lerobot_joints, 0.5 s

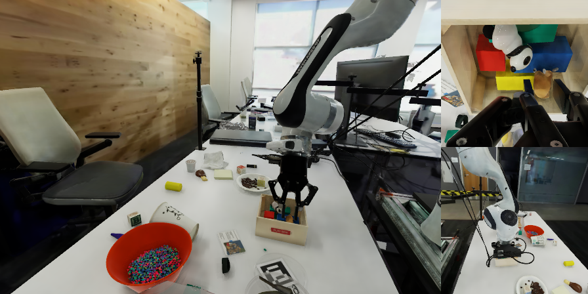R joints 2 12 -5 -148 57 143 -146, 402 47 58, -1 48 -88, -100 -3 0, 30. Camera 441 585 430, 28 -90 -33, -95 -30 1
{"j1.pos": 1.9, "j2.pos": 12.4, "j3.pos": -5.0, "j4.pos": -147.5, "j5.pos": 57.1, "j6.pos": 143.3, "j7.pos": -145.6, "grip.pos": 34}

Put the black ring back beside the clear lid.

{"j1.pos": 7.4, "j2.pos": 2.0, "j3.pos": -2.7, "j4.pos": -152.6, "j5.pos": 45.9, "j6.pos": 152.1, "j7.pos": -116.4, "grip.pos": 65}
